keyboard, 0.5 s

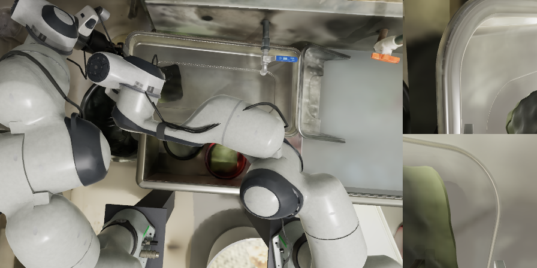R -181 917 241, 16 97 15, -98 18 -11, 55. L -264 895 319, 58 81 -11, 81 -59 -4, 16. Camera 1222, 0 100 5, 100 0 0

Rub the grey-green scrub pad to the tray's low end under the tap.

R> d14 f3 s7 q1 L> d1 x16
